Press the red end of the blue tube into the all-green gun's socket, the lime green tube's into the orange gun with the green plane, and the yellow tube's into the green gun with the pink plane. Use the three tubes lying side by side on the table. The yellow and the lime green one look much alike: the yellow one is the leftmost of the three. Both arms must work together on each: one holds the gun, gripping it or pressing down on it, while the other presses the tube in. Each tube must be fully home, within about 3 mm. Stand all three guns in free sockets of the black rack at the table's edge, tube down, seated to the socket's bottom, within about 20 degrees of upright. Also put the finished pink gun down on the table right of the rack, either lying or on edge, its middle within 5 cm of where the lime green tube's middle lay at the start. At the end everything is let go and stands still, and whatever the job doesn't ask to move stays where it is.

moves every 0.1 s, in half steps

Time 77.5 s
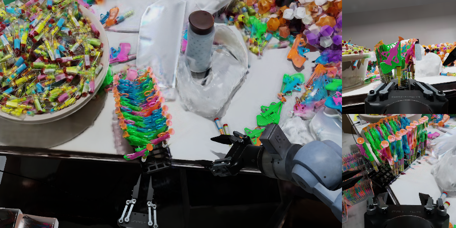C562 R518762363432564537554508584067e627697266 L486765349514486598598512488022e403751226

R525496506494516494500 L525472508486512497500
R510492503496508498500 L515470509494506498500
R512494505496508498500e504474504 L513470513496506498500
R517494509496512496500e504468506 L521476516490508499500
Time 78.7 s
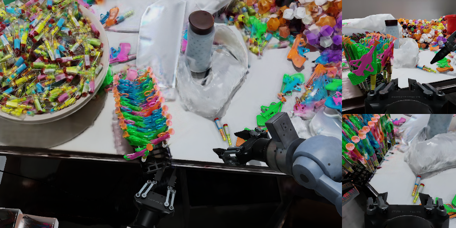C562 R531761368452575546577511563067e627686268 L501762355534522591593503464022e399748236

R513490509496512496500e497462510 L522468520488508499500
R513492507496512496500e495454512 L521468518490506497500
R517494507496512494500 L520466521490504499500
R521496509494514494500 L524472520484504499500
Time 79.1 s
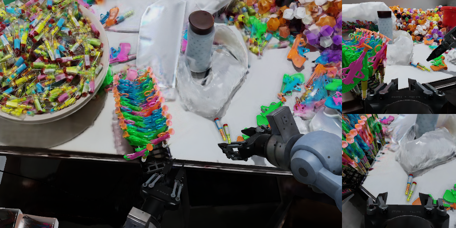C562 R534760370458578547583511555067e627681270 L505762357538532587592500460022e402749241

R521494509494516496500 L524466524484504499500
R513492509498510498500e493460511 L511466519494502498500e504490548
R515494509496510496500e489450515 L509468519492498501500e504486556
R525494510493516492500 L515482515480498503500
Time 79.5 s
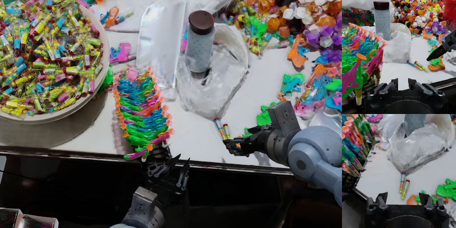C562 R538760372466581548589510545067e625675273 L509761359539546580591495459022e406749252

R525494512494516494500 L521472518482498501500
R521496510494516496500 L516472525484494501500e528486574
R525492514494518494500e481454517 L516476525482492503500e513460599
R521492512494516494500e477446518 L514474525486494505500
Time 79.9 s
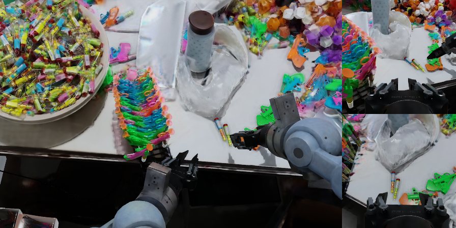C562 R543759373475585547594509533067e622670275 L513760361535559572592490463022e413747266

R527490516495516492500 L516476525486490503500
R529494514494520494500 L520482523482486501500e543474573
R523494512494518494500 L520480523484488501500e537468569
R523494514494516494500e475460516 L516480527486486501500
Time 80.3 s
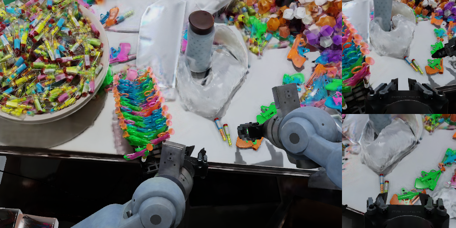C562 R548758376485588545598506520067e618665278 L517759364528570565595488473022e421742280

R525494514494518494500e471454518 L518482527486482499500
R529492516496518494500 L520484525486482499500e540464557
R527494512494516494500 L518484527486482499500e531450564
R527496512494518494500 L514482531488480501500
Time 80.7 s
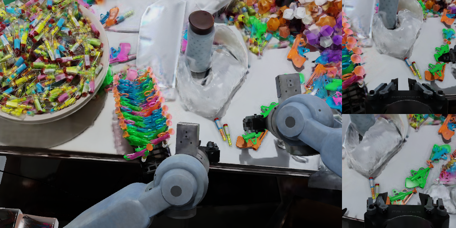C562 R554757378494591542600503508067e614659282 L521759367520578559598485487022e430735291

R525494514496518494500e475476516 L518486525488480499500
R523494512494516494500e473476516 L516486527488482501500e502388580
R525492512494516494500 L510484529488482503500e509392570
R525494514496516496500 L506482532490482505500
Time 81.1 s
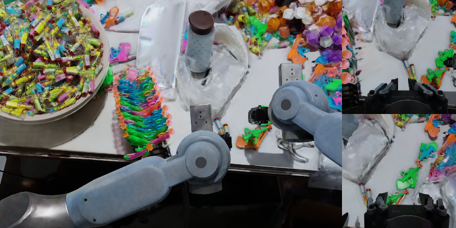C562 R558756380503593538600499496067e609656285 L525759370513585551599484502022e432718304

R517498509496510496500 L508484523494488502500
R515498507496510496500 L509486517494490500500
R515498507496512496500 L509490515492488499500e518448525
R515498509498510498500 L513486519494488500500
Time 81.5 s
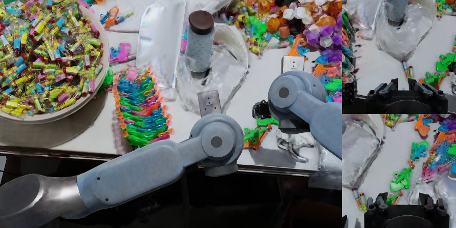C562 R561756381508594534599496488067e606656287 L527759373509589546598485510022e437709309

R513498509498510498500e498518506 L509486519494488500500
R515500507496510498500e501524508 L511490513494490498500e519454517
R504502502496506500500 L505488512496492500500e507450516
R502506502 L501490514
